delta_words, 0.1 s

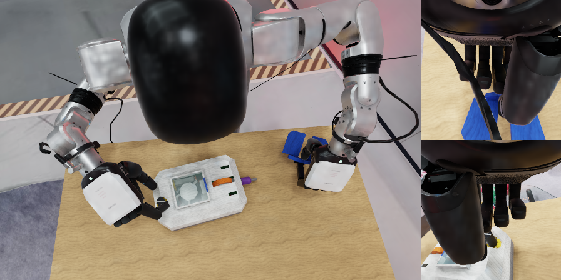R -122 604 121, 52 82 25, 50 -5 -87, 39, tips 4 86 208, -10 175 199, -14 78 131, -32 80 122, -51 87 115. L 252 663 223, -34 72 61, 24 -56 79, 9, tips -58 -104 196, -69 -155 184, -50 -79 119, -66 -79 108, -83 -84 96. Camera 895, 0 92 40, 100 0 0

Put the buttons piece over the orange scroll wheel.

R right 0 tipaway 0 open 7t500501500i500499500m500500500r500500500 L left 34 up 11 near 18 tipnear 2 cw 5 tipleft 5 close 9t500500500i500500500r500500500l500500500
